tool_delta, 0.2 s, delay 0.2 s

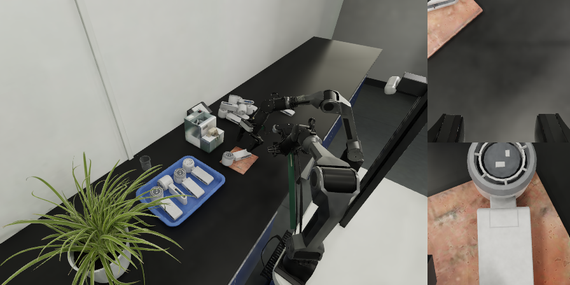R 149 751 883, -50 83 -27, -54 -5 84, 69. L 284 679 737, -9 86 50, 99 0 17, 40. Camera 842, 0 64 77, 100 0 0

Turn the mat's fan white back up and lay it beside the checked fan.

R502505540504491503501 L500500500500500500499
